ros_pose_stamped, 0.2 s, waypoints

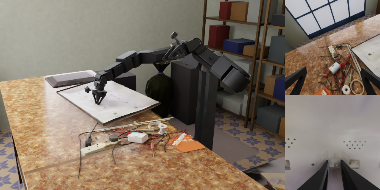R 643 -133 48, 20 6 -98, 30 -95 0, 22. L 348 302 419, 93 1 -38, -11 -94 -31, 99. Camera 999 1681 767, -33 -88 -34, -94 35 0
right_pose: {position: {x: 0.6435, y: -0.1332, z: 0.0476}, orientation: {x: -0.983, y: -0.151, z: -0.102, w: 0.015}}
right_gripper: {position: 0.0218}
left_pose: {position: {x: 0.3476, y: 0.3024, z: 0.4191}, orientation: {x: -0.818, y: 0.135, z: -0.550, w: 0.099}}
left_gripper: {position: 0.0990}

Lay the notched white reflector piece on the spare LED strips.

right_pose: {position: {x: 0.6435, y: -0.1332, z: 0.0477}, orientation: {x: -0.983, y: -0.151, z: -0.102, w: 0.015}}
right_gripper: {position: 0.0141}
left_gripper: {position: 0.0989}
